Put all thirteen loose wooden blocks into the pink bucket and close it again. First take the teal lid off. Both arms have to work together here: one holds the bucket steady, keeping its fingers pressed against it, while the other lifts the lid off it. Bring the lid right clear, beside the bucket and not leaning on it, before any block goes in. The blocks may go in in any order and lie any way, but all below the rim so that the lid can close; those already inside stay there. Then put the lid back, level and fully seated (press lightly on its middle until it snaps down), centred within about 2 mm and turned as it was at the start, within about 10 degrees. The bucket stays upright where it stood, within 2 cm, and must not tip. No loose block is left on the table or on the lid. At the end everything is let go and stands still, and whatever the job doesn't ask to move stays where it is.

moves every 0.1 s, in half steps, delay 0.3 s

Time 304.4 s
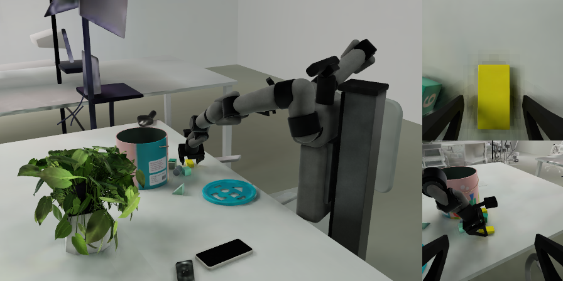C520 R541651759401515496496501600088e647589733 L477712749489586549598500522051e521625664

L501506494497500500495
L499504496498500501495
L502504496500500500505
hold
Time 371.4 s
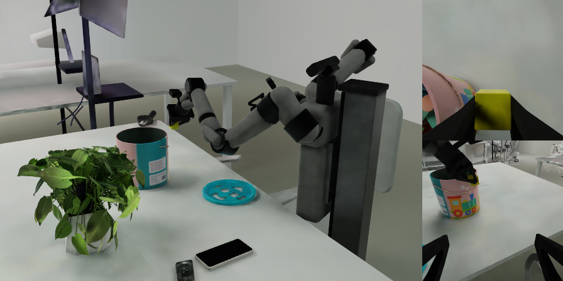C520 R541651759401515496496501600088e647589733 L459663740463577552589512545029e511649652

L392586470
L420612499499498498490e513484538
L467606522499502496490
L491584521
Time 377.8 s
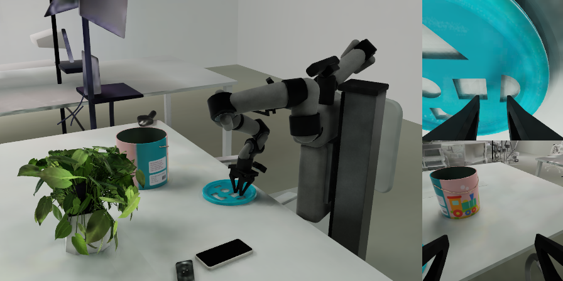C520 R541651759401515496496501600088e647589733 L525711670482598490565504424026e509611619

L504502499
hold
hold
L502500499500500500473
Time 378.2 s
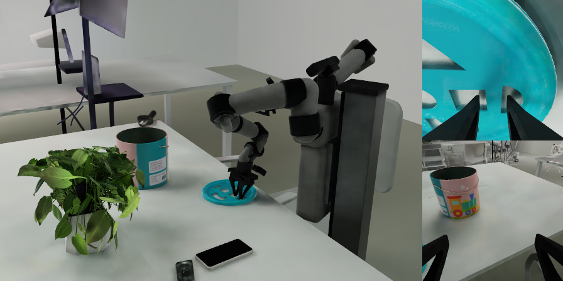C520 R541651759401515496496501600088e647589733 L525714670482598490565504424026e508613621

L502500499500500500473
L502500499500500500487
L502500499500500500488
L502500499500500500488
L502500499498500501488
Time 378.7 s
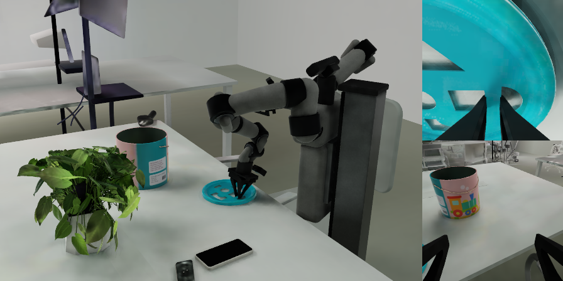C520 R541651759401515496496501600088e647589733 L525714670482598490565504424012e508613621

hold
hold
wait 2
L497472500
L494442502501500502490
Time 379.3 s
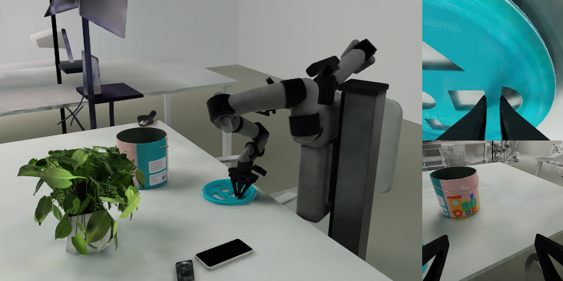C520 R541651759401515496496501600088e647589733 L525714670482598490565504424012e508613621

L468400514504500505490
L446376524504500505490
L423364534505500506490e579374455
L417366538505502506490e577398456
L403370541503500508490
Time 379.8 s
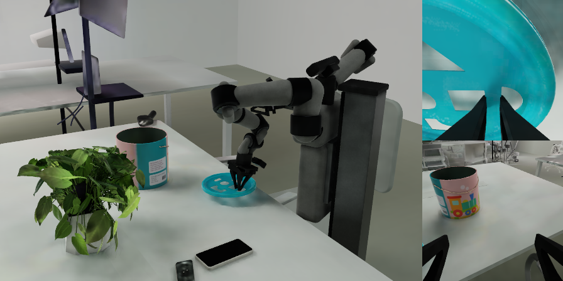C520 R541651759401515496496501600088e647589733 L525705669483598488565502424012e511605618

L403372543502500506490
L397384545
L391394547501502502490
L378430550
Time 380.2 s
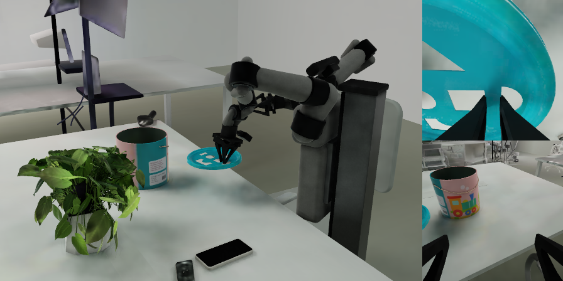C520 R541651759401515496496501600088e647589733 L509678677483598488565502424012e525584610

L371458557
L373494553498500501490
L376508551
L380512553
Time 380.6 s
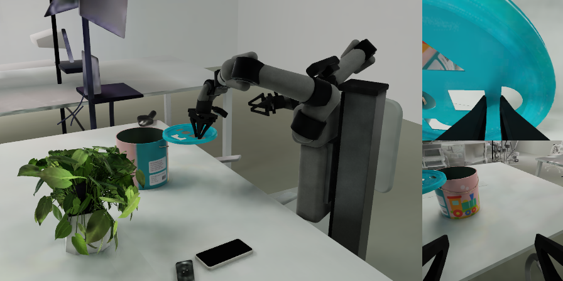C520 R541651759401515496496501600088e647589733 L485660687482598490565504424012e526583613

L384514552500500500490
L403518543
L421520538
L440512524
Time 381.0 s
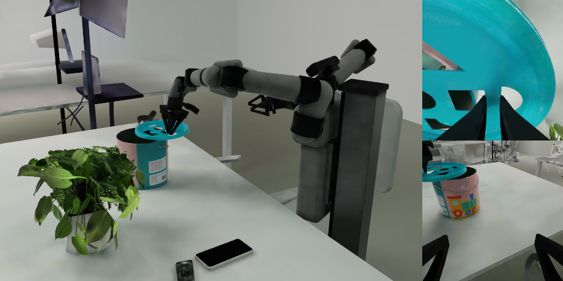C520 R541651759401515496496501600088e647589733 L458660697481598490565505424012e517592627

L454504511498500501490
L477498502
L496496501
L501494502
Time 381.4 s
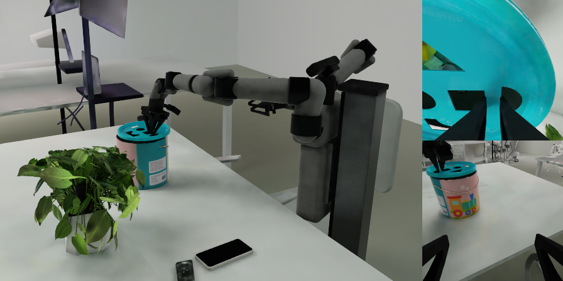C520 R541651759401515496496501600088e647589733 L442664703481598490566505425012e514601641

L501492502
L501492502
L501494502
L501494502
L500494500
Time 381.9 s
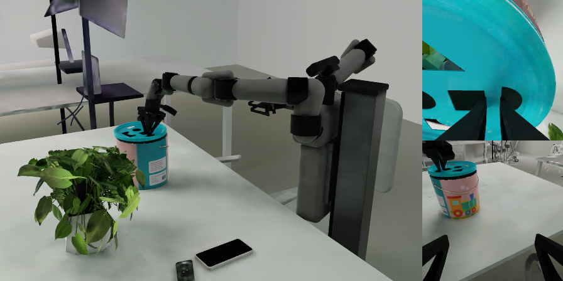C520 R541651759401515496496501600088e647589733 L439664702481598490567505426012e514602643

L500496500
L498496501
L498496501
hold
hold
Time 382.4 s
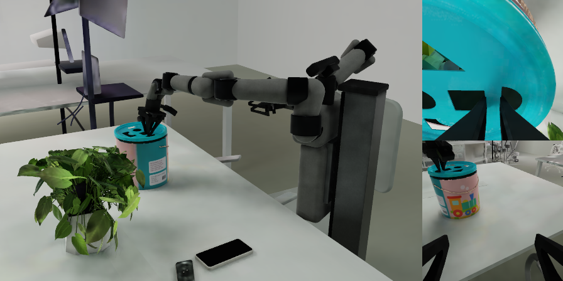C520 R541651759401515496496501600088e647589733 L440664702481598489566504425012e514602644

hold
L502504503
L505516504
L502518503
L500520500
L499522498
L499526498
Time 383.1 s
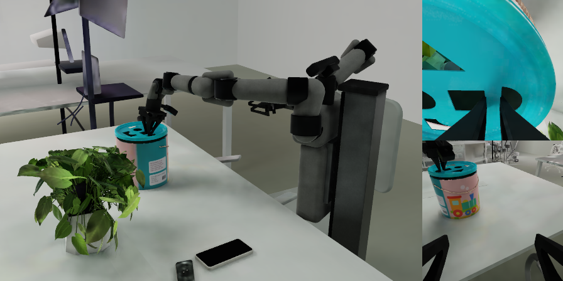C520 R541651759401515496496501600088e647589733 L440664703481598489566504425012e514603644

L499526498
L499530498
L502538496502498499490
L504542495
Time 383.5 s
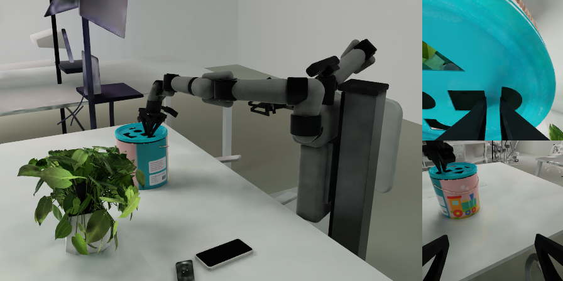C520 R541651759401515496496501600088e647589733 L440665703481597489566505425012e514603643

L509550491e496510495
L513560488499500491490e496514498
L520570483498500487490e492520496
L518570484496500488490
